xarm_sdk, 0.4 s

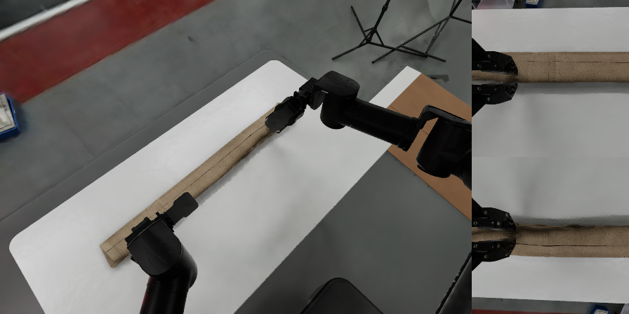R 641 -342 46, 40 2 -91, 91 5 40, 11. L 607 197 43, 39 1 -92, -92 -4 -39, 11. Camera 245 184 888, 39 -35 -85, -68 -74 0
right.set_servo_cartesian([641.2, -342.3, 46.1, 156.1, 0.0, 92.9])
right.set_gripper_position(101)
left.set_servo_cartesian([607.3, 196.9, 42.9, -156.9, 0.0, -87.8])
left.set_gripper_position(101)

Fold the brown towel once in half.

right.set_servo_cartesian([638.5, -343.8, 42.9, 156.7, -0.1, 92.7])
right.set_gripper_position(0)
left.set_servo_cartesian([605.8, 198.0, 40.8, -157.1, 0.1, -87.6])
left.set_gripper_position(0)
